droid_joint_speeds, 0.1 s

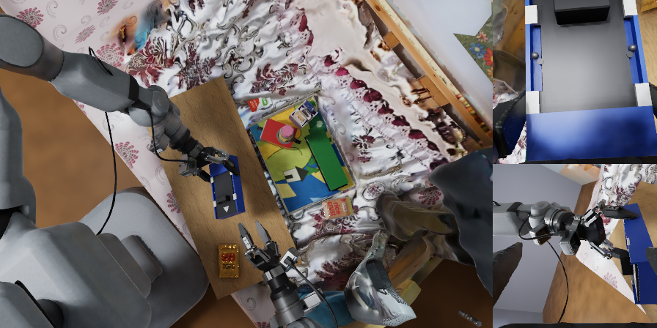R joints -13 3 -43 114 122 -35 -34, 370 -113 392, 19 96 -22, 29 -27 -92, 100. L joints 133 47 -56 -108 -24 -29 -8, 390 8 246, 14 -86 -50, -74 25 -63, 88. Camera 438 -45 1390, 2 5 -100, 78 -63 -1

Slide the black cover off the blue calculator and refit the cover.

[0.00, 0.00, 0.00, 0.00, 0.00, 0.00, 0.00, 0.00, -0.01, 0.46, -0.05, 0.20, -1.05, 0.19, 0.67, 0.53]
